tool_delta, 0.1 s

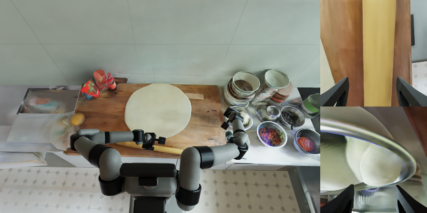R 494 1187 632, 33 79 52, -80 -6 60, 45. L -65 1193 405, 25 97 -4, -15 0 -99, 54. Camera 1236, -1 86 51, 100 1 0

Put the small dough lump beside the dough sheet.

R507505521499501500501 L499502515499500501501
